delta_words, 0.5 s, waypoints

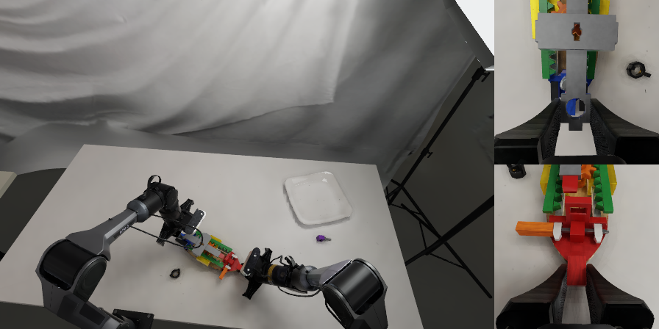R 12 890 282, -65 68 33, 45 0 89, 18. L -191 812 376, 10 99 -3, -44 1 -90, 30. Camera 919, 2 77 64, 100 -3 0

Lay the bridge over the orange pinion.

R close 15 L right 7 down 2 away 8 cw 1 tipleft 2 close 12
